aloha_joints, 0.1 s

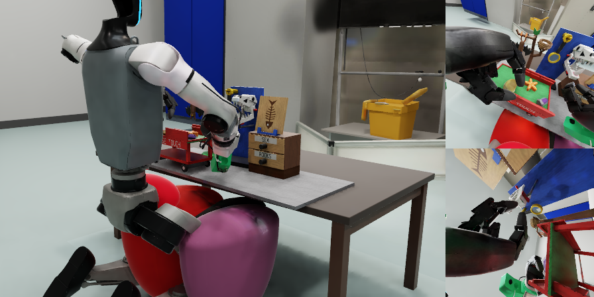R joints -45 -23 93 35 -90 57 -50, 358 7 159, 97 22 13, -22 98 0, 15, tips 6 76 130, 3 100 124, -42 41 60. L joints -53 103 -92 -34 -41 5 32, 240 173 173, 6 -52 -85, -98 14 -16, 19, tips 5 -72 128, 2 -100 124, -42 -40 59. Camera -521 -933 352, 66 72 -20, 74 -67 0
[-0.920, 1.790, -1.598, -0.588, -0.715, 0.086, 0.553, 0.21, 0.005, -0.072, 0.128, 0.002, -0.100, 0.124, -0.042, -0.040, 0.059, -0.780, -0.407, 1.621, 0.609, -1.577, 1.002, -0.871, 0.16, 0.006, 0.076, 0.130, 0.003, 0.100, 0.124, -0.042, 0.041, 0.060]

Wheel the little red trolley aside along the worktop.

[-0.920, 1.790, -1.598, -0.588, -0.715, 0.086, 0.553, 0.27, 0.005, -0.072, 0.128, 0.002, -0.100, 0.124, -0.042, -0.040, 0.059, -0.800, -0.376, 1.589, 0.676, -1.527, 0.961, -0.937, 0.00, 0.007, 0.084, 0.126, 0.005, 0.093, 0.121, -0.042, 0.041, 0.060]
